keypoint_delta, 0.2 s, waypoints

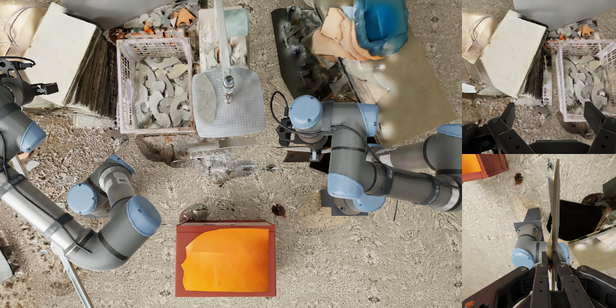R 293 997 167, 36 92 -13, 14 8 99, 9. L -612 1027 377, -1 88 48, 100 -1 4, 88. Camera 1736, 1 99 14, 100 -2 0

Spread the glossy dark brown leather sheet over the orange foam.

R469504431512500532498499515
